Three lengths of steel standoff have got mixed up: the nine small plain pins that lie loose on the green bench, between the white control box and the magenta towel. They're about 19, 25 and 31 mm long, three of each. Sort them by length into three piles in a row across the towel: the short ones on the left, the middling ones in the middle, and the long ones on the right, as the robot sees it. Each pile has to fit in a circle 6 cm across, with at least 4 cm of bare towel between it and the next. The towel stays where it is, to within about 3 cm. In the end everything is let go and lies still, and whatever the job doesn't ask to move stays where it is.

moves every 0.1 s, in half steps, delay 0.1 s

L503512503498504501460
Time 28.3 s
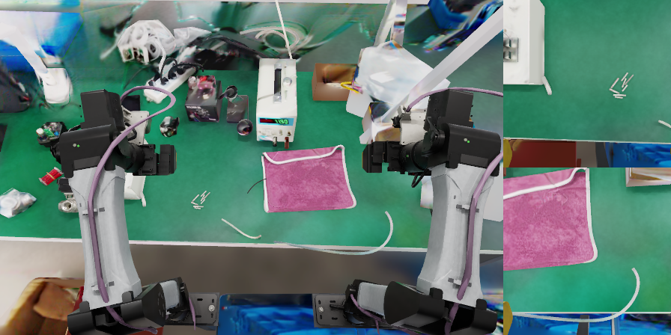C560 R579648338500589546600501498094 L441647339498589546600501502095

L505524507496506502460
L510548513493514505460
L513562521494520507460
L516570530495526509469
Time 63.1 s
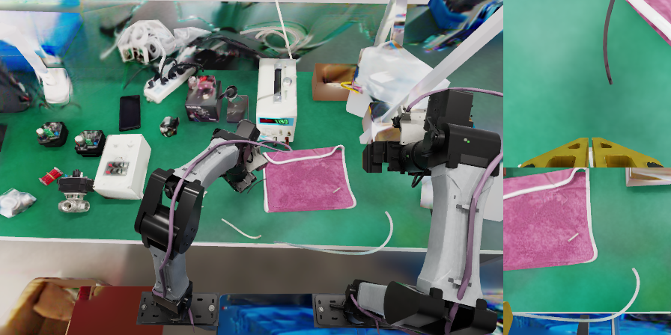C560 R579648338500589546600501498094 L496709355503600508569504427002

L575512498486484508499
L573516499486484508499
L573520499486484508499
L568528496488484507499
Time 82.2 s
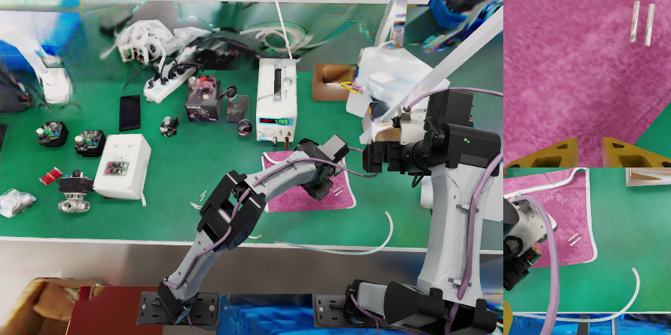C560 R579648338500589546600501498094 L544710351518597517566501425014

L420460511503486497500
L423462512503488497500
L421468508504488498500
L421470508504488498500
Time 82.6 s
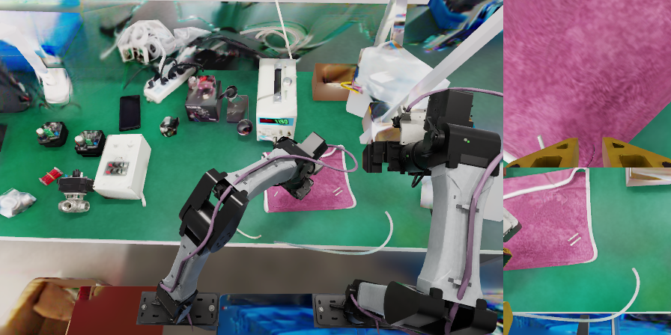C560 R579648338500589546600501498094 L530708351515598516572501431014

L421474508504490498500
L419476509504490498500
L420478511504490498500
L419480509504492500500
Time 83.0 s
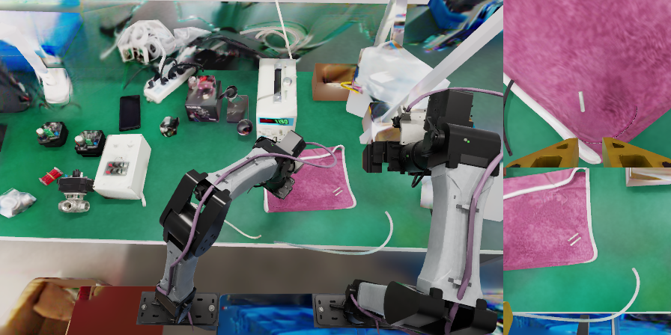C560 R579648338500589546600501498094 L516708351511598516578501437014

L421482508503492501500
L421482506503492501500
L421484506503492501500
L418486505503494501500
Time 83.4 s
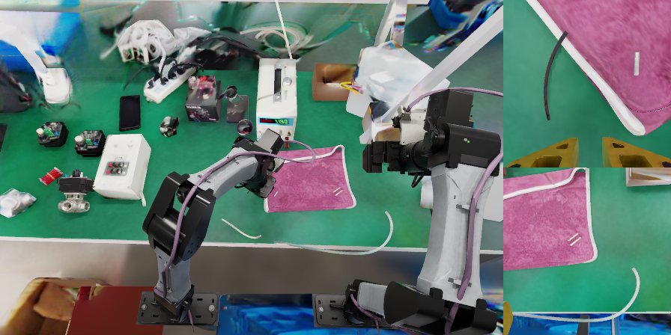C560 R579648338500589546600501498094 L503709351508599515582501443014

L418488505503494501500
L419488507503494501500
L420490504503494503500
L420490504503494503500
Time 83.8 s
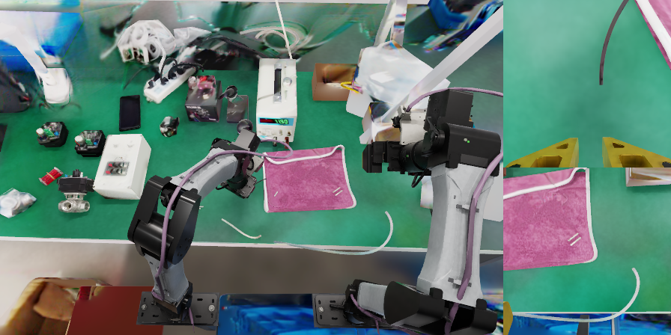C560 R579648338500589546600501498094 L489710351505599513586502449014

L420490504503494503500
L418490505503494503500
L422490506503496503500
L432490504503498503500
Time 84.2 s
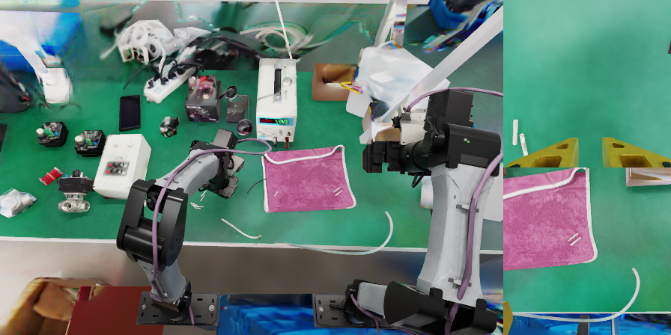C560 R579648338500589546600501498094 L475712351502599512590503456014

L445490503
L467486503
L474486504504504500500
L476484505
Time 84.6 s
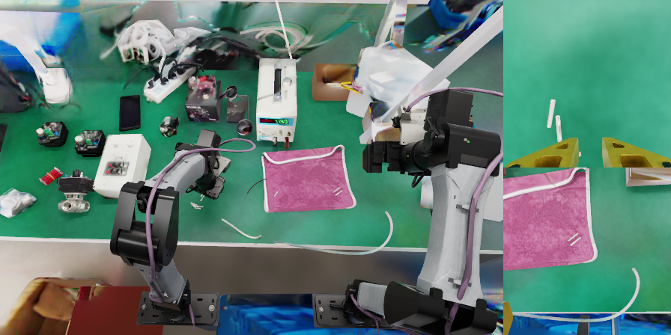C560 R579648338500589546600501498094 L468713351501599512590504457014

L474486504
L475486502
L479486502
L482484503
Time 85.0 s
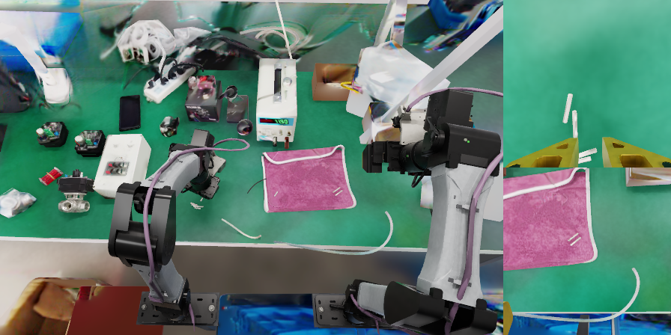C560 R579648338500589546600501498094 L464713351501599512591505458014

L482484503504504498500
L482486503
L487486501
L494484500
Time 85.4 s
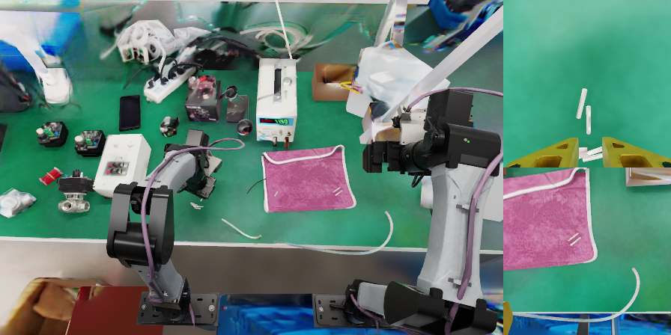C560 R579648338500589546600501498094 L461713351500599512591505458014

L498484501
L499484503
L499482503
L499482503
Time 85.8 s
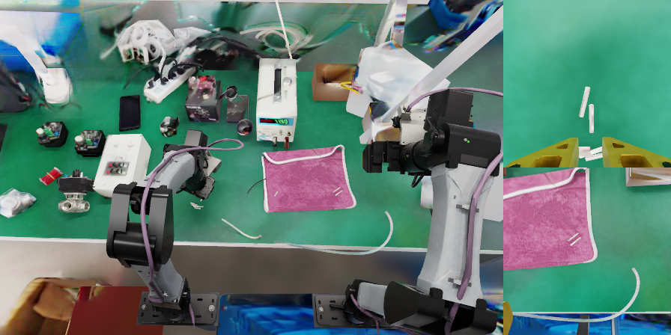C560 R579648338500589546600501498094 L461713351500599512590505457014

L501484502
L502490499
L502496499
hold
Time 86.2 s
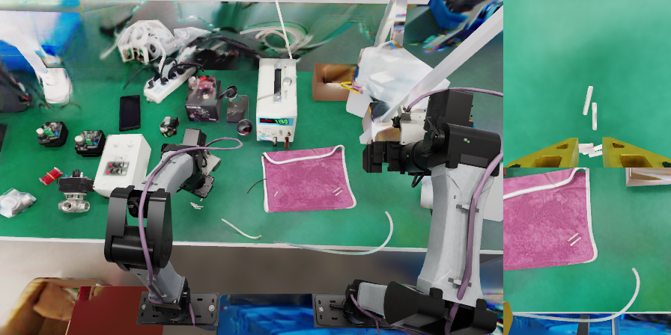C560 R579648338500589546600501498094 L461711351501599514590505456014

hold
hold
hold
hold
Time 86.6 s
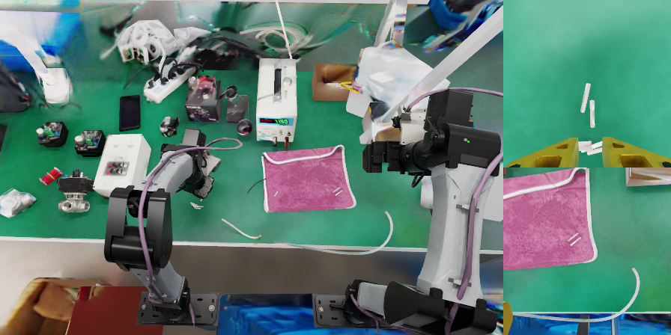C560 R579648338500589546600501498094 L461711351501599513590505456014

hold
hold
hold
hold
hold
